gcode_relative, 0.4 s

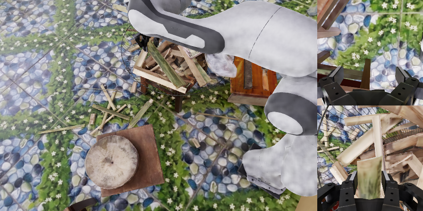R 658 -319 387, 1 2 -100, -37 -93 -2, 37. L 322 274 317, -2 2 -100, -100 2 2, 85. Camera 321 63 987, 24 -30 -92, -80 -60 -2

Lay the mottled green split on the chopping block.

T1 G91 G1 X-6.9 Y56.3 Z0.8 A-0.4 B0.1 C3.3 S0.8
